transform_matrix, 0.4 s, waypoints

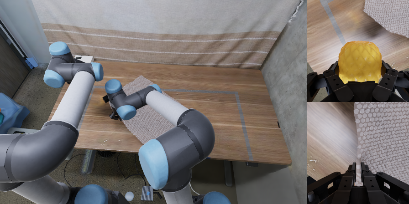R 445 210 102, 0 0 -100, 67 -74 0, 9. L 519 424 245, 0 0 -100, -42 -91 0, 73. Camera -88 -5 1046, 57 3 -82, 5 -100 0
right matrix: 0.744 0.668 0.000 0.445 0.668 -0.744 0.005 0.210 0.003 -0.003 -1.000 0.102; gripper: 0.009
left matrix: 0.908 -0.420 -0.001 0.519 -0.420 -0.908 -0.004 0.424 0.000 0.004 -1.000 0.245; gripper: 0.073

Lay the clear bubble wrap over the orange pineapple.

right matrix: 0.744 0.668 0.001 0.446 0.668 -0.744 0.003 0.211 0.003 -0.001 -1.000 0.105; gripper: 0.000
left matrix: 0.909 -0.418 -0.002 0.519 -0.418 -0.909 -0.004 0.424 0.000 0.004 -1.000 0.245; gripper: 0.033
